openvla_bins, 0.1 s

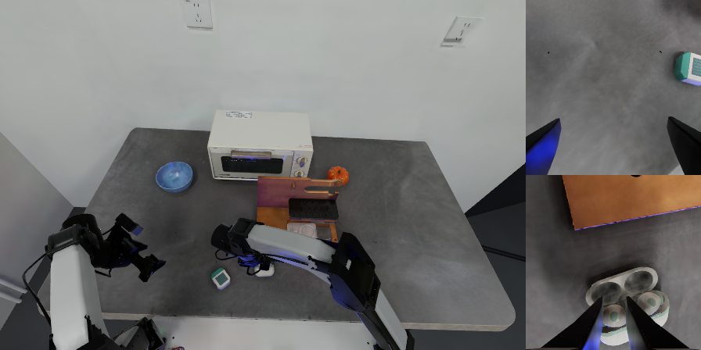R -10 268 792, 20 48 85, 96 6 -26, 15. L -294 215 689, 38 28 88, 80 38 -46, 77. Camera 812, 3 -64 -77

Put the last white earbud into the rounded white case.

128 128 128 128 128 128 25 128 128 128 128 128 128 228
